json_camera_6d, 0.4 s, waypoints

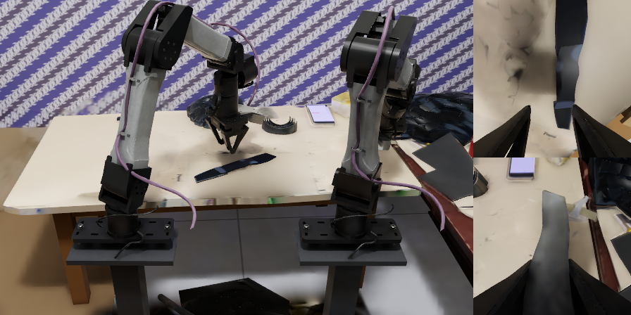R 348 -61 1266, -3 36 93, 100 -1 4, 38. L -24 -34 1267, 1 85 53, 52 45 -73, 48. Camera 677, 0 -86 -51
{"right": {"position": [0.348, -0.061, 1.266], "rotation": [-0.021, -0.932, 0.361, 0.999, -0.009, 0.036], "gripper": 0.038}, "left": {"position": [-0.024, -0.034, 1.267], "rotation": [0.855, -0.278, 0.438, 0.519, 0.448, -0.728], "gripper": 0.048}}

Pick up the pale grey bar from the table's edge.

{"right": {"position": [0.245, -0.088, 1.228], "rotation": [0.290, -0.643, 0.709, 0.957, 0.183, -0.226], "gripper": 0.000}, "left": {"position": [-0.136, -0.079, 1.278], "rotation": [0.859, -0.259, 0.441, 0.511, 0.441, -0.738], "gripper": 0.049}}
